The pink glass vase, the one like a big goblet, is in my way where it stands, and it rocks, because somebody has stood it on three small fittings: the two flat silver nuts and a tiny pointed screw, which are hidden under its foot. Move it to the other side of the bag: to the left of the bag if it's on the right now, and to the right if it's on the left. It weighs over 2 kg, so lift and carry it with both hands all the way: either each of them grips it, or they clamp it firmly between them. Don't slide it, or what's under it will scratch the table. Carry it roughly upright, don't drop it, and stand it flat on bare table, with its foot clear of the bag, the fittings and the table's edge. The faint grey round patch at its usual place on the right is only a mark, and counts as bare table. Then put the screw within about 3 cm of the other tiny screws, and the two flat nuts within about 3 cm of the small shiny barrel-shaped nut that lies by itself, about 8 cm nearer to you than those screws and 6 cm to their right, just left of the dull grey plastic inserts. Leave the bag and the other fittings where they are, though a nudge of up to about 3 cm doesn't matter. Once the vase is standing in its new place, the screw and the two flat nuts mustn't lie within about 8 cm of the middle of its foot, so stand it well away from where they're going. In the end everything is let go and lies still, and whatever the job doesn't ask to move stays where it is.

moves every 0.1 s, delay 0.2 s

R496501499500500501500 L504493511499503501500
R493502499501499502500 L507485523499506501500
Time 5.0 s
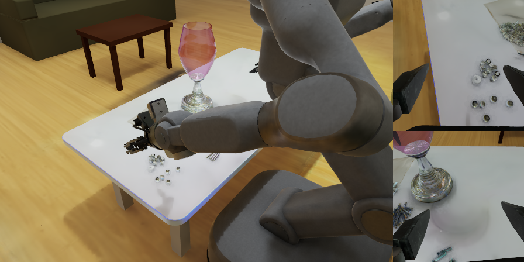C536 R564637554426557535543500590089e687544488 L457641426455561565583501556088e549550322

R489503498501499503500 L512474539499509502492
R488505498501499503500 L514469547498511503492
R485505497501498504500 L516466552499512504489
R483506497502498505500 L515465553499512504493
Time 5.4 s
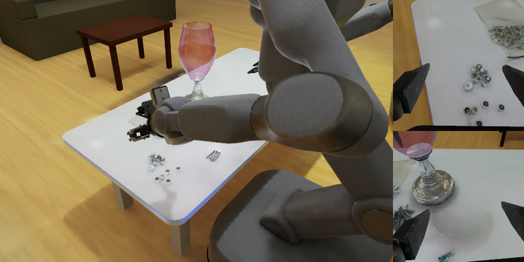C536 R561638554424555535541500591089e686547489 L460635435460563567587504549085e544550322

R480506496502498505495 L516465552499512503491
R479507495501498506495 L516464553499513504494
R478506496502497506494 L516465552499513504491
R479508496502497505500 L515464552499512504494
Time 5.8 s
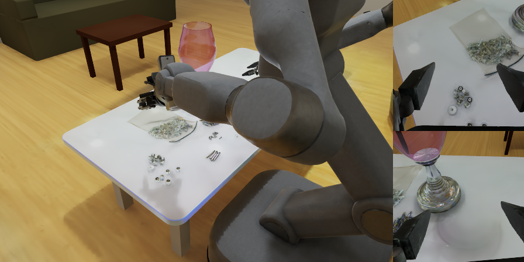C536 R554640553419548534539500592086e683553489 L467623455469563571594509533074e532554324

R477507496502498506500 L516464552499512504491e442516524
R477507496502498506500 L517464553499513504493e434510529
R478508495502498506500 L516465551498513504491
R478507496502497506500 L515465551499513504494
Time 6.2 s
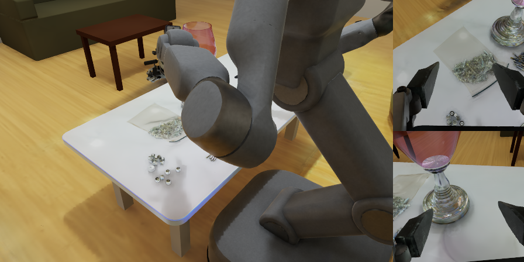C536 R545642551414540532535500594082e678561490 L473610475478565573598514517064e511559332

R478508496501497506494 L513467548497513506491
R478507497502498505494 L514468549497513505493e414448561
R478507496502498505494 L512466552496513505491e420439571
R477507496502498506500 L511463557496514506494e428434580
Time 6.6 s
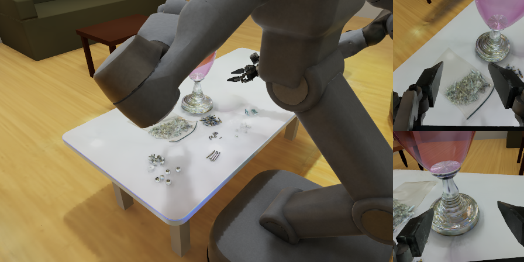C536 R537644550410532530531500595079e672569490 L481598494489565575599516501055e478550348

R477508497502498506500 L509463563496513507493e437433588
R478508497501498505500 L506464566496512508495e450434590
R479506499501498504500 L502469567497510507494e466443585
R480505500501498503500 L497474562499506506500
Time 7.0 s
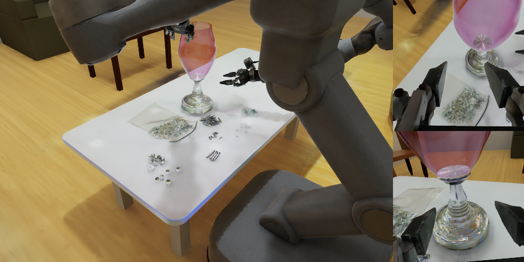C536 R528647548407524528529499596075e665576490 L488587513499568574597518485046e458534372

R482504501 L498486556499503503500
R484504502 L500488557499502502500e498479559
R487503502 L497492548e501479548
R489502501 L494493540
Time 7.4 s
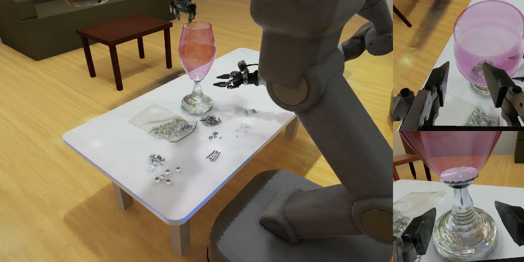C536 R521648549406521527527499596075e659581491 L491578538502569572594523475041e450520401

R494501500 L494498521
R498501500 L496500507e501494505
L498500500e500494499
hold
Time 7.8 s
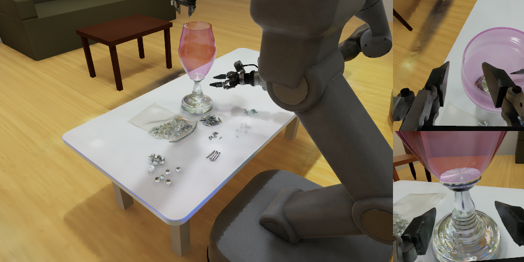C536 R518649549406520526527499596075e657583491 L490576551501569572594524475041e450515415

hold
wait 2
R489503501 L498511504
R479506504 L497522507
R472507506500500501492 L496531509499500499495
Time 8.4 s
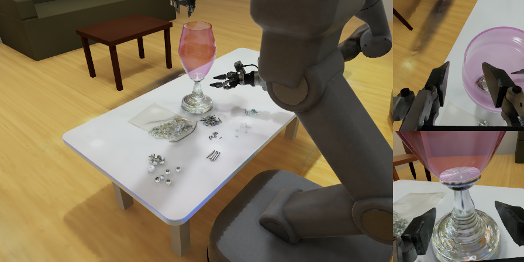C536 R517649549406521526527499596075e656584492 L490576551501569572594524475041e450514415

R473507507500500501492 L497528510499500499495e503492514
R479506505500500500494 L497521508e503484514
R483505504500500500488 L494514508500500502493
R486504504500500500489 L495511509500500501494
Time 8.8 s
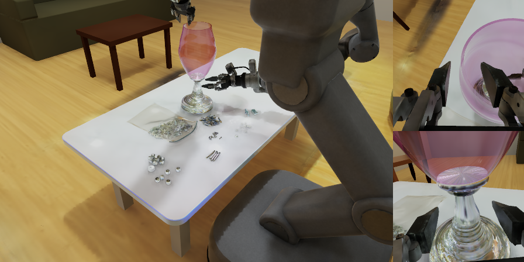C536 R508652551406520526527499596068e648588493 L490586555503569572594523475037e451515419

R487503504500500500492 L498510508e504490513
R492502503 L499508505e503485511
R494502501500500500491 L496505504500499501494
R495502501500500499491 L497505505500499501494
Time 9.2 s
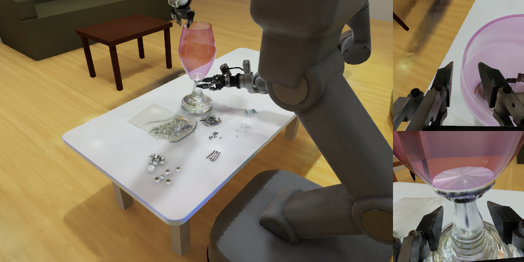C536 R502653553406520526527499596057e643591494 L490590558503569572594523474032e452511424

R495501501500500500493 L499506505e503492509
R495500502 L500506505e504490510
R495502502 L497505505
R495501501 L497504504
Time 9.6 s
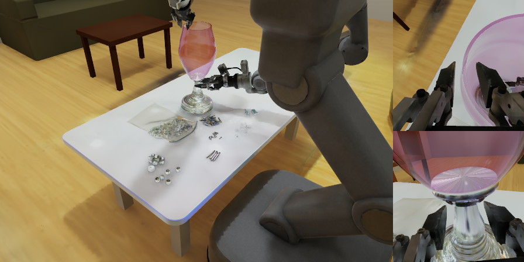C536 R501654554406520526527499596049e641591495 L490592560502569572594524475026e454509427

R498500500501500500460 L498503501500500500474
R499500500500500499460 L499502500500500499474
R500501500500500499462 L500502500499500499483e501496501
R500501499500500500471 L499501500500500500492e501496501
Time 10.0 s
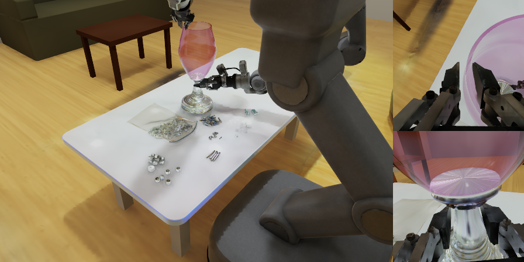C536 R499654554406519527527499596034e640592495 L489593561502569572594524475013e454508429

R501501499500500500471 L499501499500500500492
R501501499500500500471 L498501499500500500492
hold
hold
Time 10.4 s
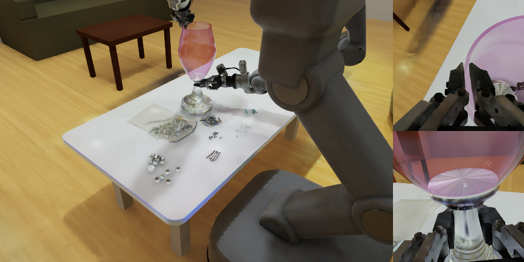C536 R499654554406520527527499596030e640592495 L489593562502569572594524475009e454507429

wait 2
R501497500 L499498500
R501493500 L499494500
R500489500 L499491500
R500485502 L499488501
R499478503 L499480503e502483500
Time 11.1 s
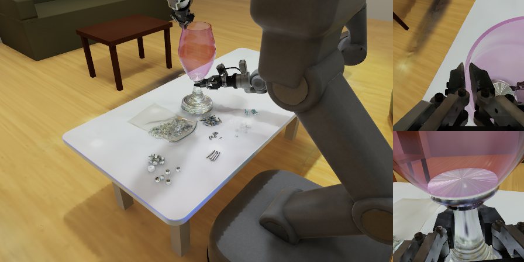C536 R499654553406521526527499596030e641592495 L489593561502570572594523474009e454506429

R498470506 L499472505e502478499
R497464508502501503490 L499464508503500502493
R496461509502501503490 L499460509504500502493
R496461509502501503490 L499460509504500501493
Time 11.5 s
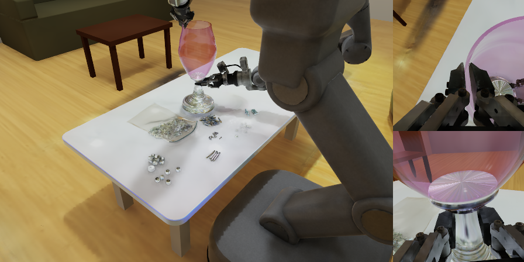C536 R500650551406523525526500597028e644590494 L489591559503572570594522474008e455502429

R496461509502501504490 L499461509504500501493
R496462509502501504490 L500461510504500501493e505475498
R496462508501501503490 L499461509504500501493e506472498
R496471508501501503490 L499470509504501501493
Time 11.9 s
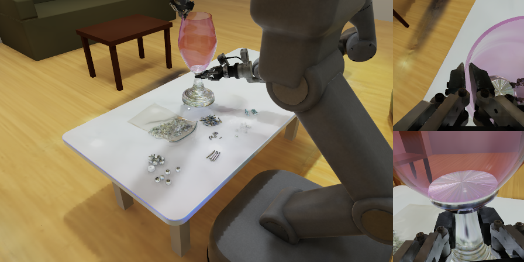C536 R500641552406523525526499597028e648588495 L489582559502572569594522474008e455496427

R497480508502501503490 L500480509504501501493
R497486507501501503490 L500486508503500501493
R497486506501501503490 L500486508503500501493
R497486507501501503490 L500485508503500501493
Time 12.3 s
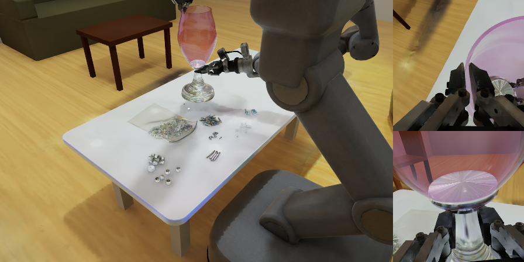C536 R500637552406523525526499597028e649587495 L489577559502572570594522474008e456491427

R497486507502501503490 L500485508504500501493
R497487506501501503490 L499487507503500501493
R497491503 L499491505
R497495500 L499494503
R498497499 L499497502
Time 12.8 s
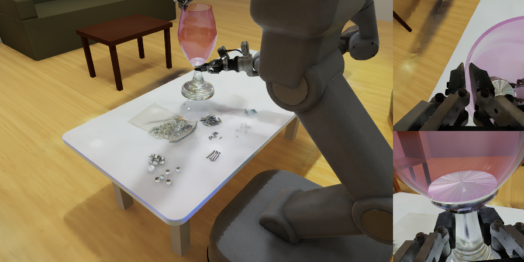C536 R500635554406521526527499596028e649587496 L489575560502571571594523474008e457490427

R499498499 L499498502
R499499499
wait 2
R492500490500498500490 L492500491501499500493
R485500481500497500490 L485500482501497500493
R475501468500494500490 L475501468500495500493
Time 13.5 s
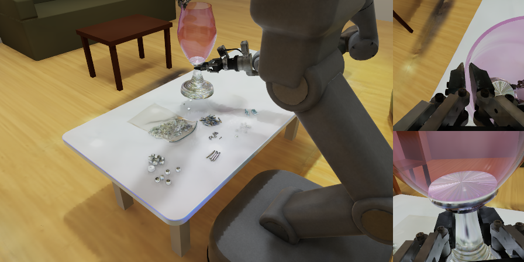C536 R499633554406520526527499596028e649587496 L489573561501570572594524475008e456490426

R470503460499493499490 L470502461499494500493e494493462
R466503457499492499490 L467502456499493500493e495493456
R465503457500492500490 L467502455499493500493
R464503457500492500490 L466503454499493500493
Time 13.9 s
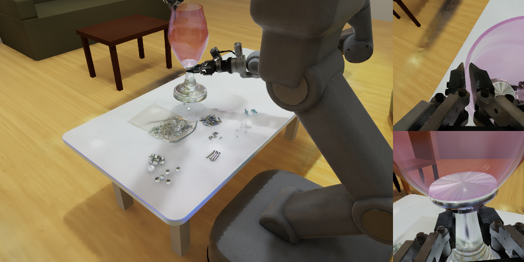C536 R489632543404520520520498598028e644590495 L477573549496569572596524482008e454489413

R465505456499493499490 L467504454499493500493
R465505456499493499490 L468503454499493500493
R465504455499492499490 L467503454499494500493
R465504456499492499490 L467503454499494500493
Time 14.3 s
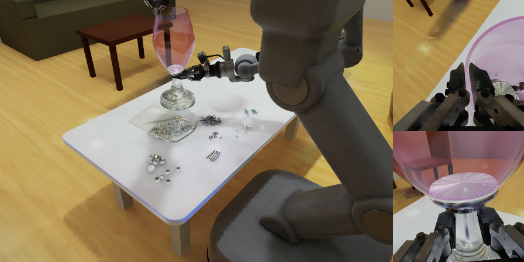C536 R477632528402519511511498599028e636594494 L464572534489569572597524492008e453489396

R465505456499492499490e472506508 L468503454499493500493
R465505456499492499490e471505510 L468504453499493500493
R465505456500492498490 L468504454499493500493
R465505457500493498490 L468503454499493499493
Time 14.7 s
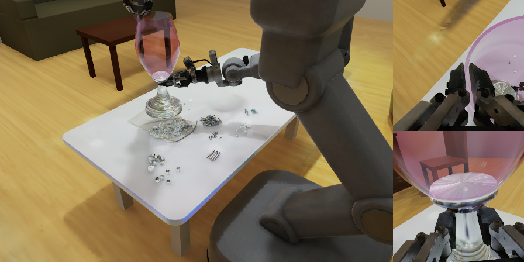C536 R463632511402519500500499600028e626597495 L450572516482569570597524501008e455491377

R465505457500493499490 L469503454499493499493
R465505457500492499490e463501510 L469504454499493499493
R465506457500492499490e462498513 L469504455499493500493
R465505458500492499490 L468504454499493499493
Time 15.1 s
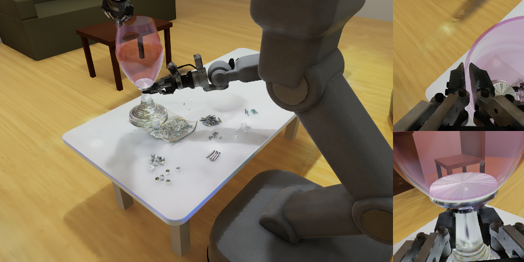C536 R448632495402519490490498599028e613599495 L435572498475569568596524511008e462496359

R465505457500493499490 L468504454499493499493
R471517465500494499490 L475515463499494499493
R477528473501495499490e463493507 L481526471499495499493
R489538486501498498490e472493511 L492536484499497499493
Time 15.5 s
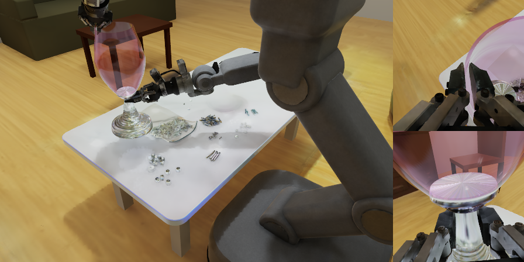C536 R435632478404519480479499598027e598598497 L421572480468569565595524521008e470503344

R497543493501499497490 L500541493
R501537498 L505536498
R501530498 L505528498
R500522499e488495506 L505520499
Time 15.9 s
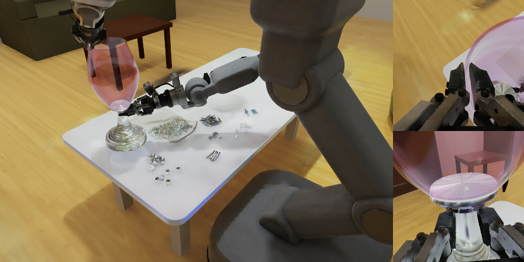C536 R429644471405519476475499597027e586596499 L415584473464568564593524526008e471505342

R500519500e488495509 L505517499
R501518500 L505516500
R502518501 L506516500
R502514500 L506512499
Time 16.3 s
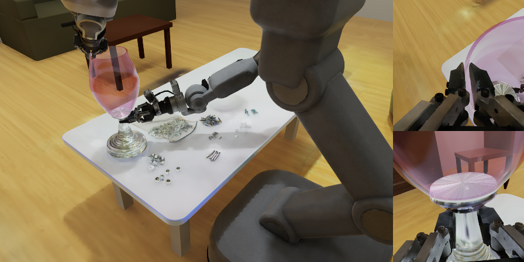C536 R428650471405519476475499597027e582595499 L415591472464568563593525526008e470505344

R502510499e496498503 L505507499
R501507500e497498504 L505504500
R502507501 L506504500
R502507501 L506504500
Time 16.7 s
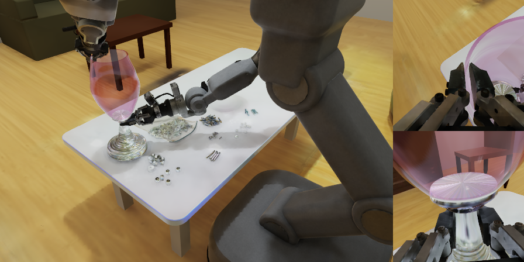C536 R428653471405519476475499597027e581594500 L415593472464569563593525526008e469505345

R502507501 L506504500
R502507501 L506504500
R502506501 L506504500
R502506501 L505504500
R502506500501500499532 L505504500499501499523
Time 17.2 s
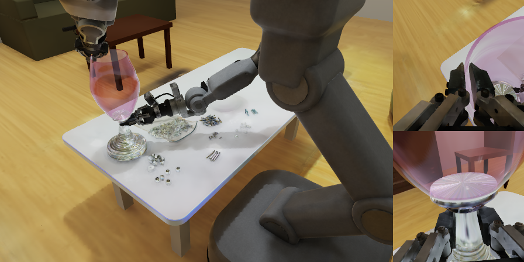C536 R428653471405519476475499597027e580594500 L414593472464569563593525526008e469505345

R502506500501500499532 L505504500499501499523
R502506500500500499528 L505505499499501498518
R502505500500500499511 L504506497499500498506
R502504500 L501505496
R502502500 L501504497
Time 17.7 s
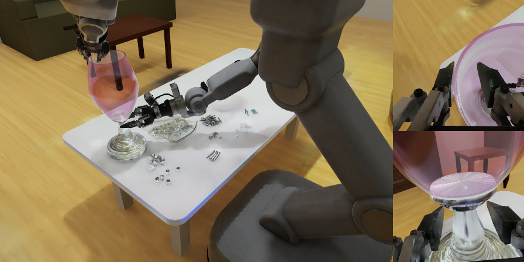C536 R428653471405519476475499597057e580594500 L416592473465569564594525525029e469505345

R501502500 L500504497
R501502500 L500503498
R514499504 L501500497
R526495506 L502497495
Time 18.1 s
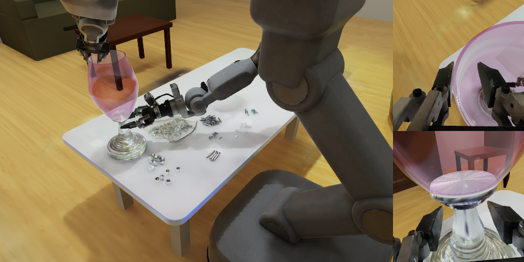C536 R428653471405520476475499597058e580594500 L416593473465569563594524525030e469505345

R538496515500501497500 L503493495
R543495519500503495500 L504490496
R538496528499506491495 L504488496
R531501533499509487495e535494524 L504487496
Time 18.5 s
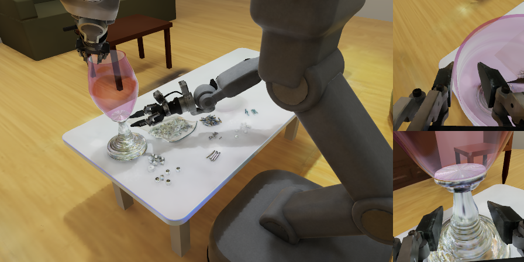C536 R439653475406523477476499597058e592595505 L416593470465570562594524525030e471506343

R524500536499510486493e526493521 L504486496
R523501532500508485495 L504486496
R522500534499509485493 L503485496
R521500537499510485495 L503485496
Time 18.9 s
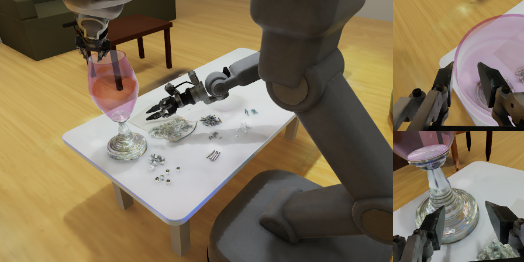C536 R452656487410542487488504599052e606594513 L418589467466570562594524525030e475508339

R521501537499510485493 L498484495503500502500
R520501536500510486495 L495485494504500503500
R520502537500510486493 L489487494505500503500
R520503537499510485495 L485488496506500503500
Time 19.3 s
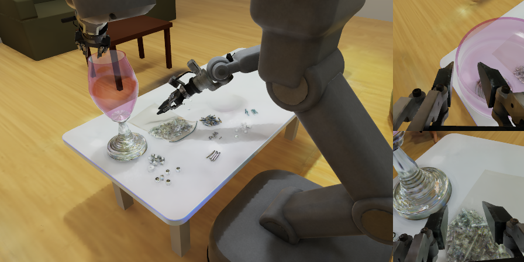C536 R462659501422562498503507600044e611592516 L419585464465569564594524525030e479511335

R520503538499510485493 L479492496506499504500
R519501538500510485495e485481538 L477495496506499504500
R519502538500510485493e478466560 L479499496505500503500
R523505547503508484495 L479499495505499503500
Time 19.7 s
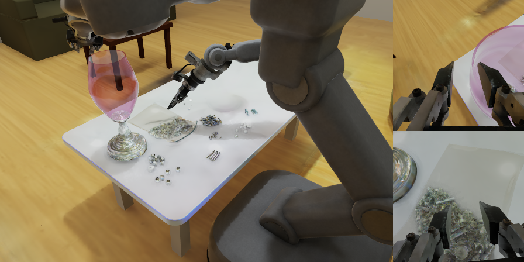C536 R472662514436577506516506599038e611592516 L415582463463563568593526527030e482514332

R526511550503507486494 L480499496505499503500
R529517548502506487500e491472534 L482499496504500503500
R531525546501504492500e502475528 L484500496503500503500
R528527545502502497500 L486499497503499503500
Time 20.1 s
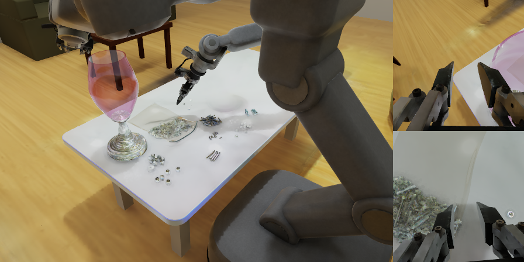C536 R483667529458590511532503595030e604580536 L407581462461555574592527529030e482514332

R525528531 L488499498503499502500
R517524519 L489499498503500502500
R507514507e498491509 L493499498
R504506504e496491509 L497500498
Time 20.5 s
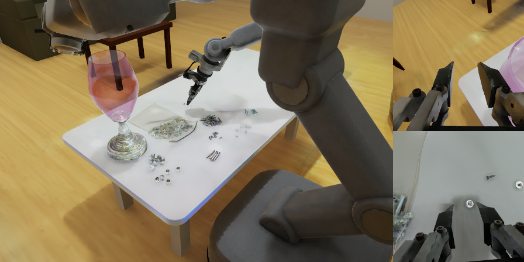C536 R493677544462592514534500594028e606574543 L402581461459550576591528530030e482513332

R500499505 L498498500
R500498503 L498498500
R500499502 L498498500
L499498501
